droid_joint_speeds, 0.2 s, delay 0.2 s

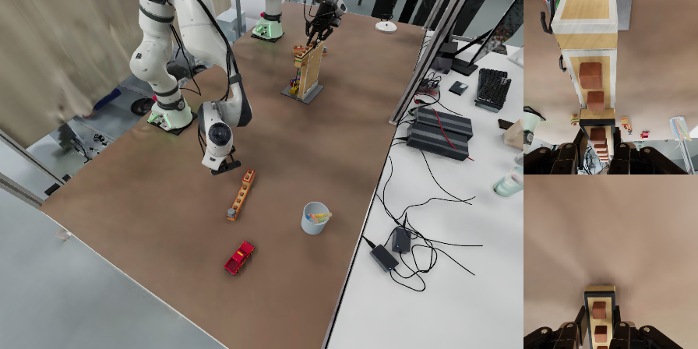R joints 22 27 -43 -136 30 121 -8, 341 -640 25, -39 29 -88, -61 -80 0, 31. L joints -12 21 -33 -107 -48 143 -88, 488 -19 286, -5 -72 -69, 100 -9 2, 31. Camera 850 -1135 850, -29 50 -82, 87 49 -1

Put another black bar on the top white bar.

[0.09, -0.18, -0.12, -0.04, -0.13, -0.08, 0.10, 1.00, 0.00, -0.03, 0.00, 0.02, 0.00, -0.02, -0.03, 1.00]
